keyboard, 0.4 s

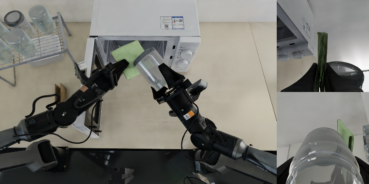R 47 500 260, -59 -26 76, -35 93 5, 74. L -54 507 297, 65 14 74, 27 -96 -6, 8. Camera 866, -2 93 38, 100 2 0

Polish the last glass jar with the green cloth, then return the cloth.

R> a2 f1 s1 i28 e11 l30 x41 L> x8
